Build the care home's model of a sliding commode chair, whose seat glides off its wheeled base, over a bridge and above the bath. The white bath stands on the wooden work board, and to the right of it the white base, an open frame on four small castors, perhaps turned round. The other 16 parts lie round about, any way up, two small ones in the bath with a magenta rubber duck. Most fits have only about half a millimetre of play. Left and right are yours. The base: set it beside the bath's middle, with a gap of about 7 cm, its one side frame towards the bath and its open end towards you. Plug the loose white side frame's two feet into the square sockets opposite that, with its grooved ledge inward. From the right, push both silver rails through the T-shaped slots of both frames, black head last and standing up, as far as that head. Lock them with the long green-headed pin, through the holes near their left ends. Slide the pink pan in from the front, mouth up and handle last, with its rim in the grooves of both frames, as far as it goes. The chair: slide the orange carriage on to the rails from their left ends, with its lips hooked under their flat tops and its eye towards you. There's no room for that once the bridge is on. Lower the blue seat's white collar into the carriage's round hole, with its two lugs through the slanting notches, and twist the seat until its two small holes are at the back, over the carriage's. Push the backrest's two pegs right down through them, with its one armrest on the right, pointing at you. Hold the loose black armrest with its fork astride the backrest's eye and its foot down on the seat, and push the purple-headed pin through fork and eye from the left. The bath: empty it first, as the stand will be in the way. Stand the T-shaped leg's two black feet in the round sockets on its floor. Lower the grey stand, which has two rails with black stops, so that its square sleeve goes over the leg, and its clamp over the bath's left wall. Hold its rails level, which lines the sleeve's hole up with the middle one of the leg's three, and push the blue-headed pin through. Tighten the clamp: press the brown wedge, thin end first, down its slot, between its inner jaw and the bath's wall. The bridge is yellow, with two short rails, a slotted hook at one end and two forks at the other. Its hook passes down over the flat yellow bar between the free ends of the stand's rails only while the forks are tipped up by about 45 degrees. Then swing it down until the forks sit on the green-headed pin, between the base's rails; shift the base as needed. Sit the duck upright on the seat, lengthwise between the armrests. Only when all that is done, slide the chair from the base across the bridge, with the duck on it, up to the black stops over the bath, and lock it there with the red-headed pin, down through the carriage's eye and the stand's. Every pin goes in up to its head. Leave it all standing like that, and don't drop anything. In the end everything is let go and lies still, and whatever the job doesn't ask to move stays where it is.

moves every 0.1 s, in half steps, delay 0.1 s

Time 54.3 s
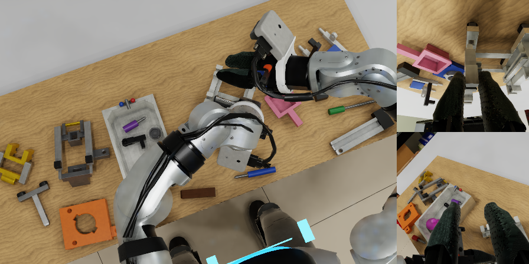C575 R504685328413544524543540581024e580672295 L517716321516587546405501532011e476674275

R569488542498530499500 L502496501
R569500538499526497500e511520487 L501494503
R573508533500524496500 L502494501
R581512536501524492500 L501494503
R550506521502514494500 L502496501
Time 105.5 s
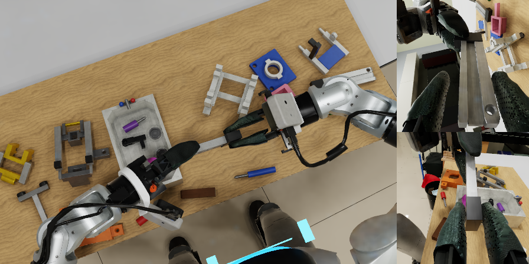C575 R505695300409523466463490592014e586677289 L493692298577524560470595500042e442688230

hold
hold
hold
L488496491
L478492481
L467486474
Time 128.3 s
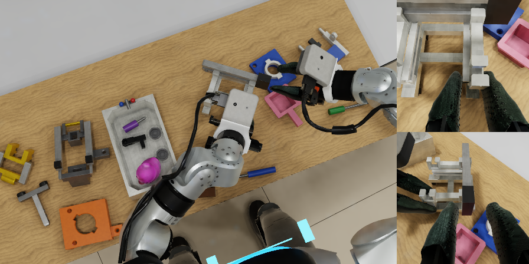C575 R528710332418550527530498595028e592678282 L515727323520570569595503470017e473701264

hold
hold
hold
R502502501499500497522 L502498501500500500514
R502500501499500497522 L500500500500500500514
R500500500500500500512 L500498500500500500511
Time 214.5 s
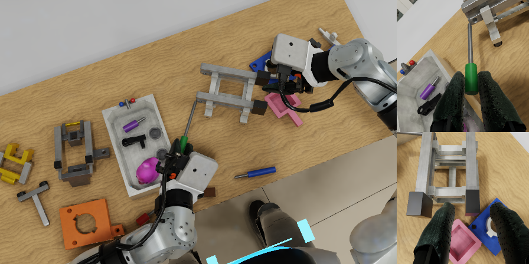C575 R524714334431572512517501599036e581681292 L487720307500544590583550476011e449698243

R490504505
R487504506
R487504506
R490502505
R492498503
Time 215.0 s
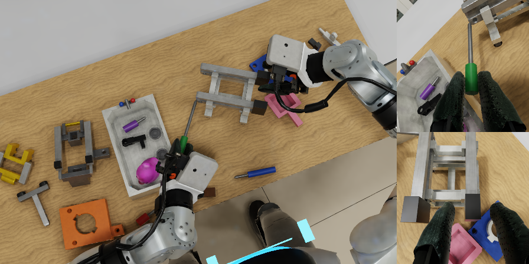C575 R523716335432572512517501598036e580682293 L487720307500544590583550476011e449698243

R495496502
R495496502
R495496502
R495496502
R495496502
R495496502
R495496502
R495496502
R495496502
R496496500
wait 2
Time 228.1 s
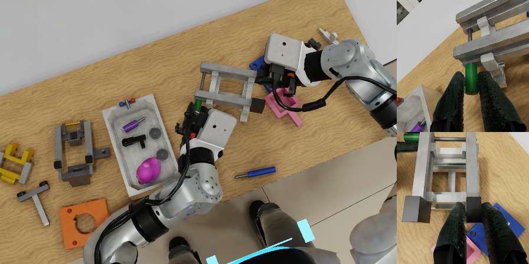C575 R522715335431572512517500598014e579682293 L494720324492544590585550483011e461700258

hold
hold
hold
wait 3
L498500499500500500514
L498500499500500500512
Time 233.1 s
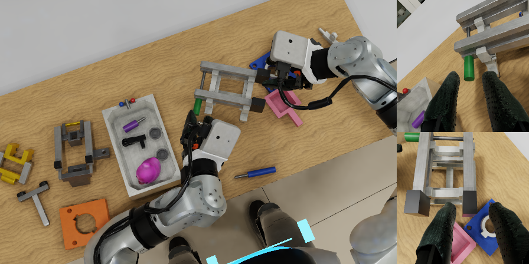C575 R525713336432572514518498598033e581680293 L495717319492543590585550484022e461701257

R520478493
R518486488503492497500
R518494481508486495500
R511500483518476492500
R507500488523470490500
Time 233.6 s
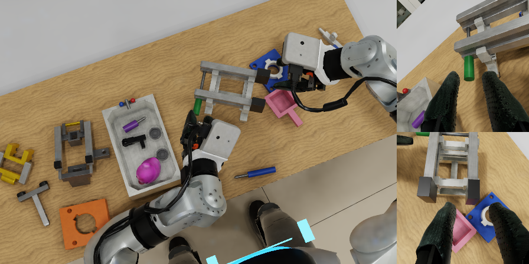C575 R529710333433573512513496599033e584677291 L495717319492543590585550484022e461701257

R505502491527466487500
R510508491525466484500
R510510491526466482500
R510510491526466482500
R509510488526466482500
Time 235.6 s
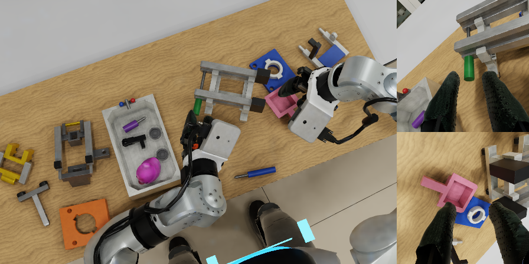C575 R536715325464592513415462535034e588671289 L495717319492543590585550484022e461701257

R514512491515464478500
R514512491515464478500
R514512491515464478500
R514512491515464478500
R513512490512462479500
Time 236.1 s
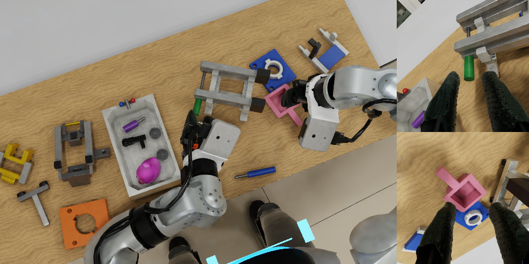C575 R538717323474595516404473505034e587670289 L495717319492543590585550484022e461701257

R512512492512462481500
R512514492510462480500
R512514492510462480500
R511512494509460482500
R513512494509460482500
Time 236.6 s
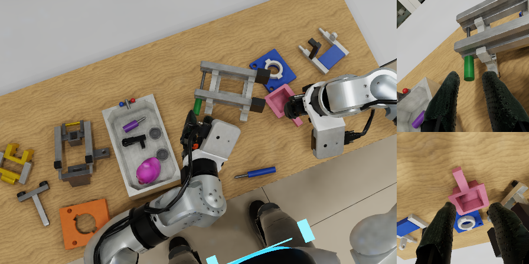C575 R540719321482597519404488473034e586670291 L495717319492543590585550484022e461701257

R511514494508460484500
R510516495508462484500
R508518497507472488500
R507518498503484493500
R507518498501492496500
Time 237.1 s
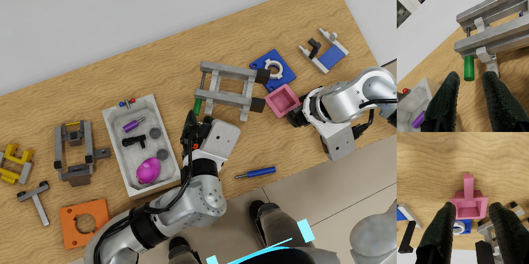C575 R541721320487597521415500448034e584671292 L495717319492543590585550484022e461701257

R507520498501492496500
R504514500
R501508498
R501504498
R501504498
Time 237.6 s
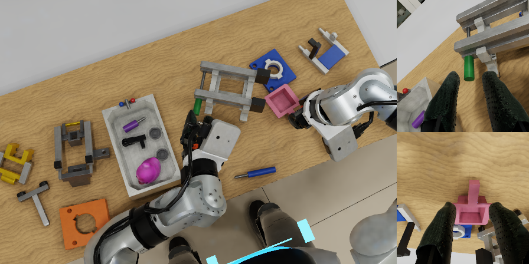C575 R542724320488597523417503444034e584673292 L495717319492543590585550484022e461701257

R501504498
R501504498
R501504498
R501504498
R503504499
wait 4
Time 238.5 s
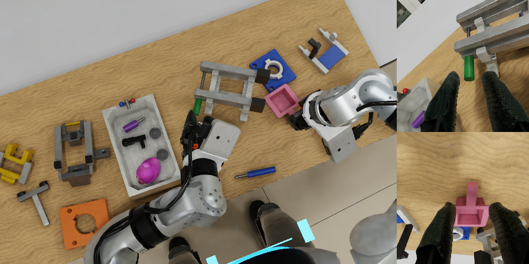C575 R542724320488597522418502444034e584673292 L495717319492543590585550484022e461701257

R497516501
R497528503
R499526504
R500518506
R497516507
R497518507
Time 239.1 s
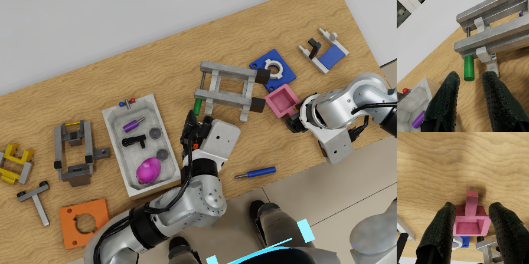C575 R541729320488597521418502443034e584676292 L495717319492543590585550484022e461701257

R500518506
R501514503
R501512503
R501512503
R499512502
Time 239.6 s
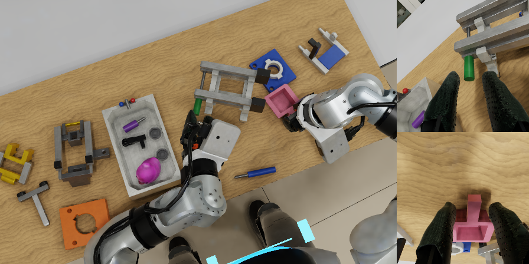C575 R541732321488597522417502444034e583678292 L495717319492543590585550484022e461701257

R499512502
R500508500
R502506501
hold
hold
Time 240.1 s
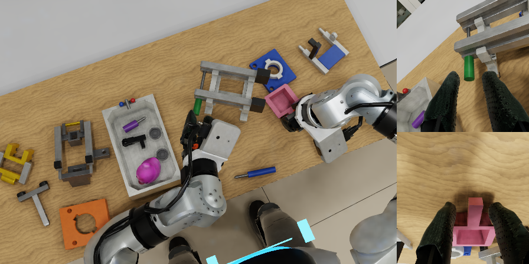C575 R541733322488597522417502444034e582679292 L495717319492543590585550484022e461701257

hold
hold
hold
hold
R501500498500502500467
R500500500500502500467
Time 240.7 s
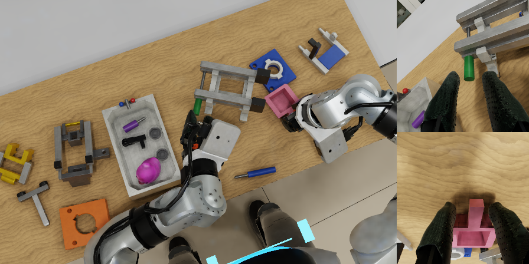C575 R541734322488597522417502444027e582679292 L495717319492543590585550484022e461701257

R498500499502500501481
R498500499499500502490
R498498499500500500490
R500498500500500500490
hold
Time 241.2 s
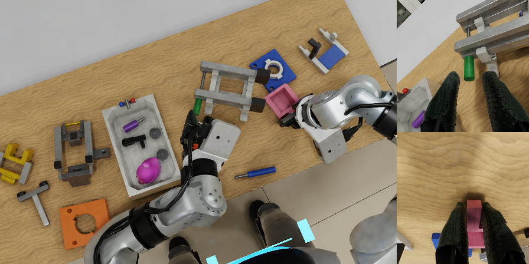C575 R541734322488597522417502445012e582679292 L495717319492543590585550484022e460700257

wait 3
R493480491 L492488488498500495500
R486462480502502501490 L484476481495498492500
R481456471505518498490 L470468473488496480500
R481462471506532496490 L463466475486496471500
R482466469505540493490 L447462475488494465500
R486468471505540493490 L445460476490496464500
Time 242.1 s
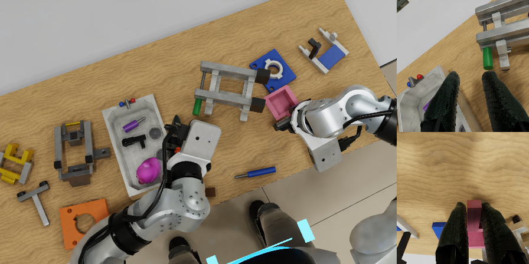C575 R539727318494596527411506455012e583677292 L487712314493550586591539485022e455698253

R489474474504530495490 L455466483493498469500
R490474475504528495490e489482513 L455466484496500473500
R490470475505528493490e482462519 L446466485498500473500
R492472471505530493490 L437464484499500474500
R496474462503530493490 L437462486503502475500
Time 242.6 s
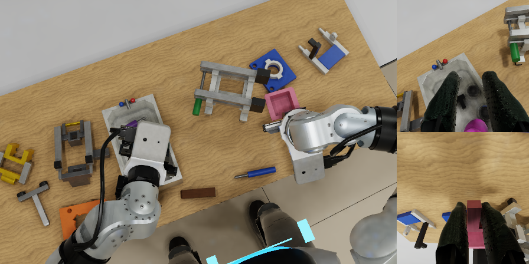C575 R536719313504594533403512478012e579672295 L474705310502555584597519486022e445691242

R498470461504532491490 L432460488506502479500
R501472458502532490490 L426460491507500481500
R504470452501538492490 L426458492511502483500
R501460447503544493490 L426458492513504484500
R505472459500536494490 L443464497513502490500
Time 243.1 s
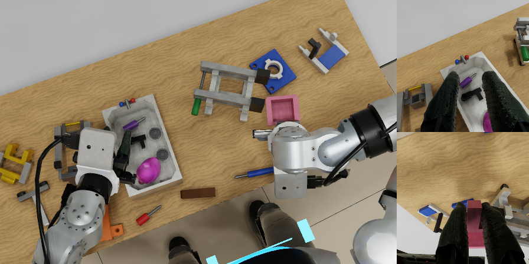C575 R532709306514591538401515500012e569656300 L460700306513552584598503483022e441687229

R505494476496538500490 L453468499516508493500
R495506490493542508490 L458472497518514492500
R481520504494544515490e470498505 L462478498514508497500
R479534515495546519490e474506505 L478480502511502500500
R480552524493546519490 L490486503
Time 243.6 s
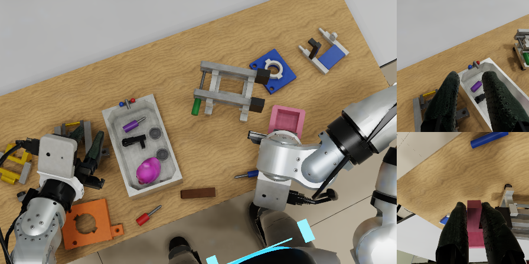C575 R530708302520593529405512528012e560651301 L452696306522544587597499476022e441685222

R481562527493546519490 L491490501
R481564527497536514490 L494494500
R483554528501526509490 L494496500
R484544524502518505490 L494496500
R487536523505514504490 L494496500
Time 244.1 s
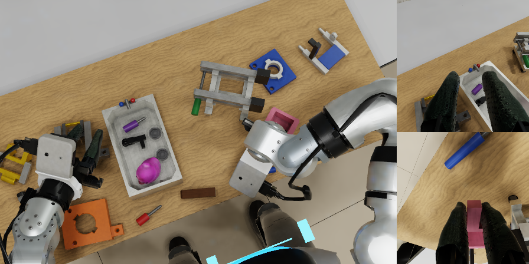C575 R527722305518597518415506552012e556659303 L451695306522542588597500476022e441685222

R491524518505510504490 L494496500
R494520515506506502490 L494496500
R494518510e491506501 L494496500
R495516509504502501490 L494496500
R498516506 L494496500
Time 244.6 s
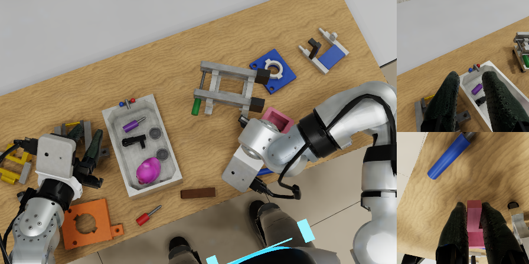C575 R526728307518597518418504557012e554664304 L451695306522542588597500476022e441685222

R497514507 L494496500
R495516507502502501490 L494496500
R495514507 L494498500
R496508505 L496498500
R498502506
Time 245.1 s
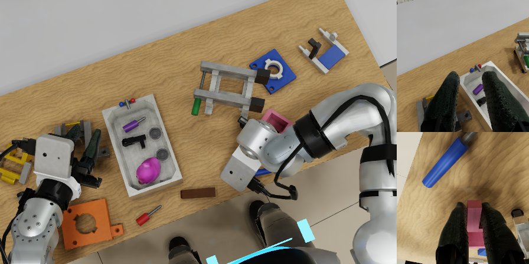C575 R526731307518597517419504559012e553666304 L451695306521542588597500477022e441685222

R496500505
R496500505
R496500505
R497500503
R497500503
R497500503
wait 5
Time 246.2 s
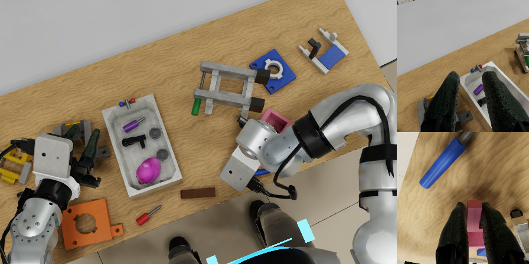C575 R525732308518597518419504559012e553666304 L450694306521542588597500477022e441685222

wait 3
R500502500
R500506500
R500508500
R502508501
R502508501500502500490
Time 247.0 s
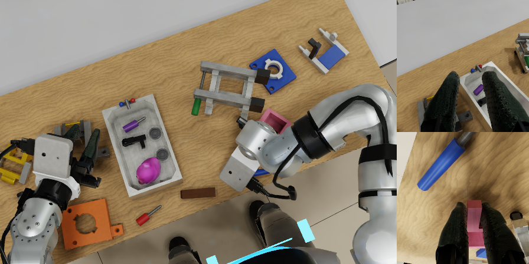C575 R525733308517597519419503558012e553667304 L450694306521542588597500477022e441685222

R502508501
R500506500
hold
hold
hold
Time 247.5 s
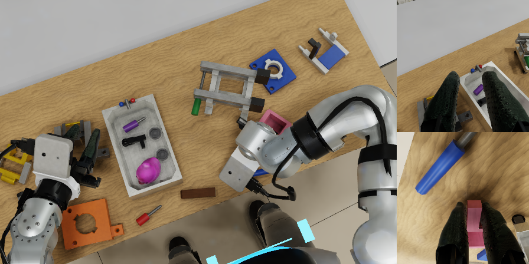C575 R525734308518597518419503559011e553668304 L450694306521542588597500477022e441685222

hold
R502500501500500500526 L500500500498500499511
R500500500500500500526 L500500500500500500511
R500500500500500500519 L500502500498500499506
hold
hold
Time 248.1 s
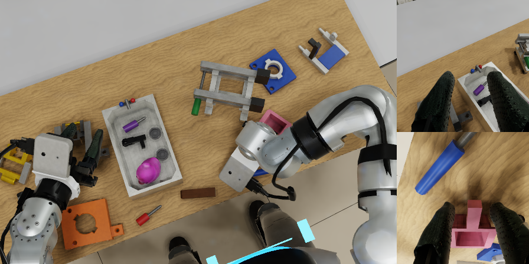C575 R525734308517597519419503559036e553668304 L450694306521542588597500477032e441685222

L501504498
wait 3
R500490500
R499482497
R495474496
R495472492
R495472492
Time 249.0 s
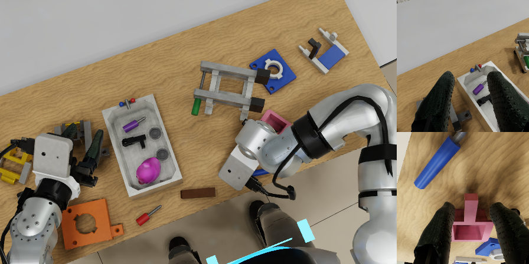C575 R524731308517597520419502559036e553666304 L451694306521543588597499477032e441685222

R497472492
R505462498 L515506499494508504500
R514452501 L533512498489516506500
R523452507502512505500 L557522497486518508500
R527456508506522511500 L571536493484516507500
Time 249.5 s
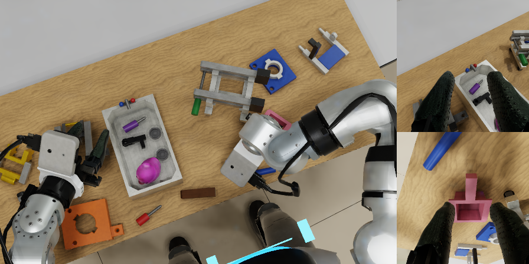C575 R526724309517596520421501561036e555661303 L454695306525545586596501472032e441684224

R519472505505520508500 L553526495490510505500
R516474508506518511500 L557526497490510503500
R514474514505520515500 L565528498490510503500
R519472518504522517500 L579530496490512503500
R515476517502522518500 L579534494489512502500
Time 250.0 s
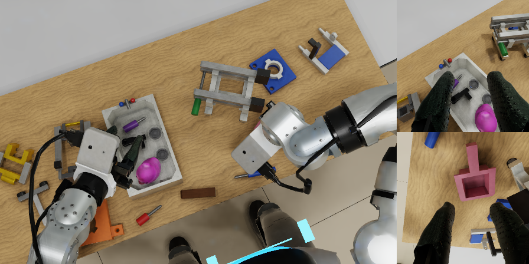C575 R532717312513597522432492573036e563658302 L468700305530552580593502464032e441686229

R512476518501520520500 L579536494488512504500
R511478517501520520500 L578536494490512505500
R507478520498520521500 L580538493490510505500
R503480520496520522500 L582538493490510505500
R502480522495520524500 L579534494490512503500
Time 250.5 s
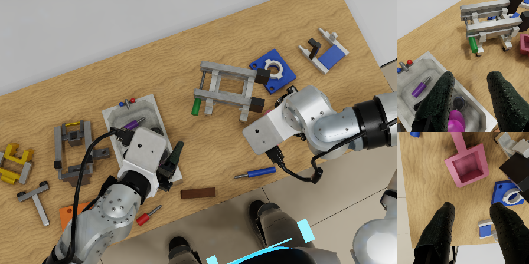C575 R535713316504598521448484584036e572657299 L484706305534558574590502457032e444691239

R499480523495518524500 L578536494490512505500
R498480523493520523500 L579538494490512505500
R496480522493518523500 L579538494490512505500
R494482521491520522500 L574540497490510505500
R493484523491520524500 L576540497490510505500
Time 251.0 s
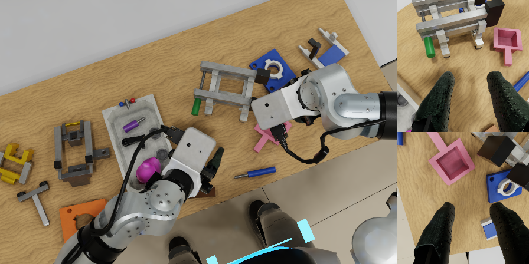C575 R536710320492598517464481592036e578658296 L501713304538563567586502449032e451696250

R491484522491520524500 L574538499490510505500
R491484522490522526500 L573542500489512506500
R488482525488524530500 L572546502488514508500
R490486520491518522500 L550534504493510508500
R489484522489520524500 L536534506498506506500
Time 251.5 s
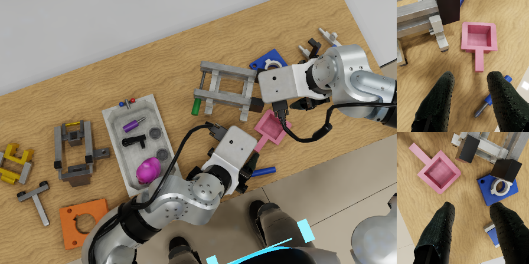C575 R535708325478597511483485597036e579659295 L517721304542569558582499442032e460699258

R487484523487524527500 L534534507
R482488523483530532500 L528524505
R480486524483530532500 L516512504
R478486524483530532500 L511502500
R478488524483530532500 L510500497
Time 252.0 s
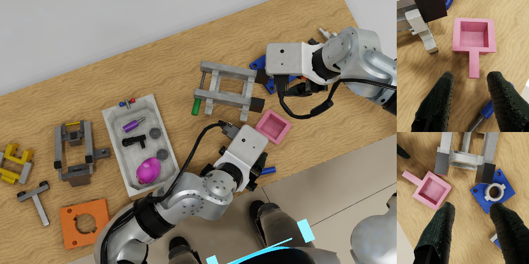C575 R532707330462592507505494600036e579661295 L520726305541571558582501442032e464701260

R483490517489522524500 L512500496
R484494513495512513500 L512498496
R485498511500504506500 L512498496
R485500511 L512498496
R487500512500502504500 L512498496
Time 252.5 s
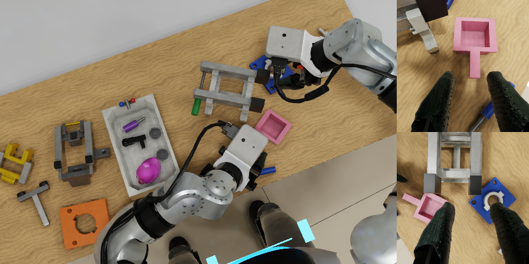C575 R529707333453588506517502599036e578664297 L520726305540571558582501442032e464701260

R487500512 L512498496
R484498513 L510500497
R489494511 L504498500e511506500
R493492508
R496490505
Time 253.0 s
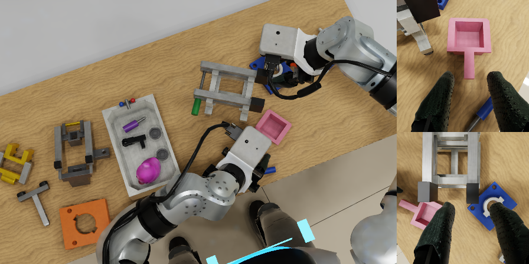C575 R527709334453588506518503598036e575665298 L522727305542571557580500441032e465701260

R495490502
R495490502
R495490502
R495490502
R495490502
R495490502
R495490502
R495490502
R495490502
R495490502
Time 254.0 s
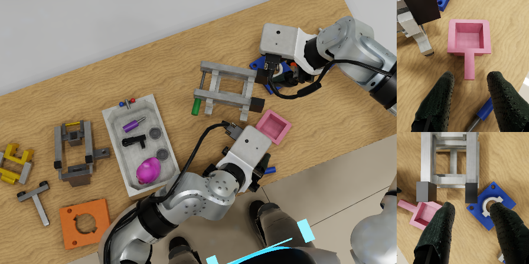C575 R527709335453588506518503598036e575665298 L522726305542570557580501441032e465702260

R496492500
R497494501
R498496499
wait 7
R493512502
R487522501502502501500
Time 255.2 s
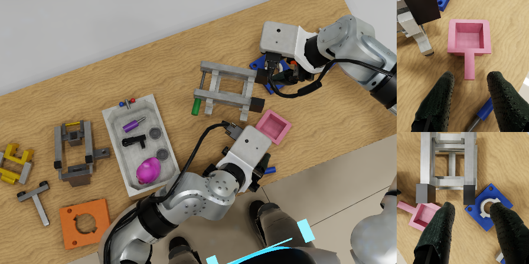C575 R527708335452587508518501598036e575665298 L522726305542570557580501441032e465702260

R489522500
R492520499
R490518498
R488520498
R491520501
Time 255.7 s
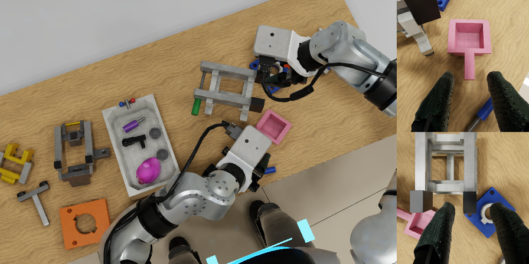C575 R524712336452587509519500598036e574667299 L522726305542570557580501441032e465702260

R493516502
R496514500
R496514500
R496516499
R496518500
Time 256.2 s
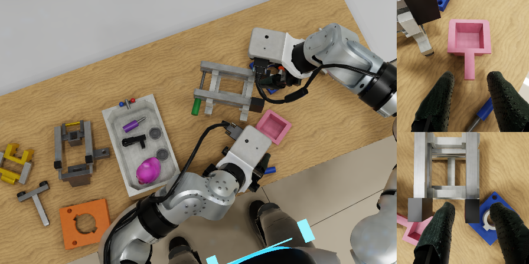C575 R522714336451587509519501598036e573669299 L522726305542570557580501441032e465702260

R498514499
R500510500
R503508499
R503508499
R503508499
R503508499
R503508499
R503508499
R503508499
R503508499
R503508499
R503508499
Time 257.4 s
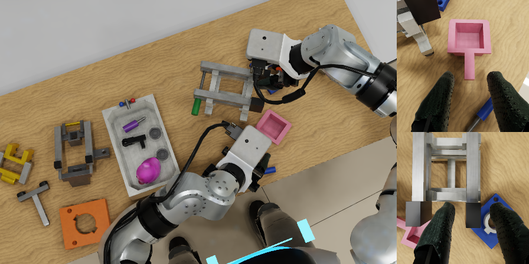C575 R522715336451587508519501598036e573670299 L522726305542570557580501441032e465702260

R503506499
hold
hold
hold
R500500500501500498464
